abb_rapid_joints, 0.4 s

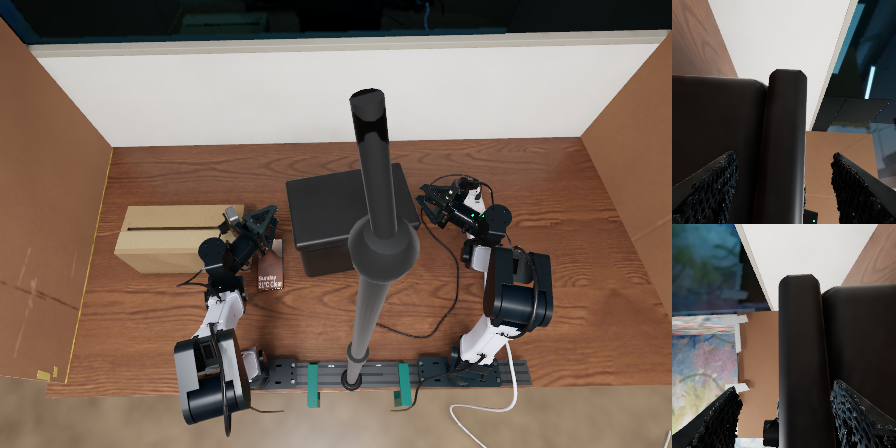R joints -11 101 38 74 -66 102, 402 -180 250, 59 81 5, 2 5 -100, 53. L joints 12 72 23 47 50 -91, 347 203 244, 80 -59 -2, 4 1 100, 55. Camera -90 42 1019, 47 0 -88, -1 -100 -1
T_ROB_R: MoveAbsJ [-11.2,100.9,38.4,73.9,-65.8,102.0], vmax, fine, tool0;
T_ROB_R: g_MoveTo 52.8;
T_ROB_L: MoveAbsJ [11.8,71.7,22.7,47.2,49.8,-90.6], vmax, fine, tool0;
T_ROB_L: g_MoveTo 54.9;

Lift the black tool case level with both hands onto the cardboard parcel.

T_ROB_R: MoveAbsJ [-11.0,101.4,38.2,73.2,-67.4,101.4], vmax, fine, tool0;
T_ROB_R: g_MoveTo 52.0;
T_ROB_L: MoveAbsJ [11.8,71.7,22.8,47.4,49.8,-90.6], vmax, fine, tool0;
T_ROB_L: g_MoveTo 53.6;
